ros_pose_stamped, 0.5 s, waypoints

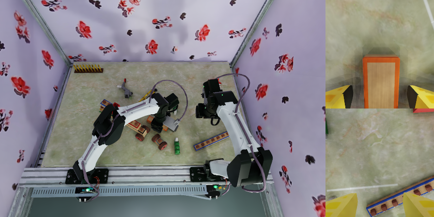R 257 -278 160, 24 -3 -97, -5 -100 2, 48. L 263 -65 20, -4 -7 -100, -88 48 0, 58. Camera -121 -44 912, 48 -3 -88, -2 -100 2
right_pose: {position: {x: 0.2572, y: -0.2780, z: 0.1599}, orientation: {x: 0.992, y: -0.023, z: 0.122, w: 0.011}}
right_gripper: {position: 0.0479}
left_pose: {position: {x: 0.2631, y: -0.0653, z: 0.0201}, orientation: {x: 0.510, y: -0.859, z: 0.021, w: 0.037}}
left_gripper: {position: 0.0580}

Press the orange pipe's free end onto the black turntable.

right_pose: {position: {x: 0.2569, y: -0.2780, z: 0.1597}, orientation: {x: 0.992, y: -0.023, z: 0.122, w: 0.011}}
right_gripper: {position: 0.0476}
left_pose: {position: {x: 0.2622, y: -0.0650, z: 0.0190}, orientation: {x: 0.510, y: -0.859, z: 0.020, w: 0.039}}
left_gripper: {position: 0.0000}
